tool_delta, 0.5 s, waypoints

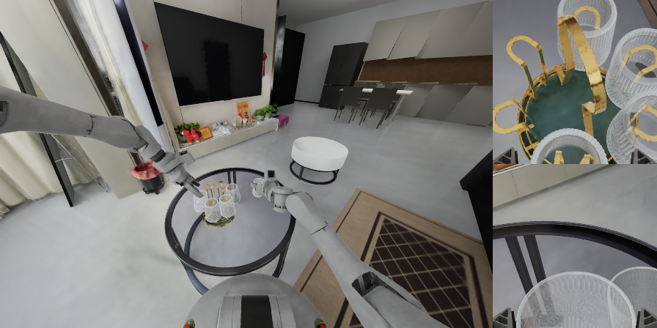R 77 552 641, -15 52 84, 99 11 11, 86. L -243 488 528, 42 89 18, 41 -1 -91, 80. Base. Camera 696, 0 54 84, 100 1 0

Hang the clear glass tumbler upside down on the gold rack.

R540484439532512531484 L578515418483519478518
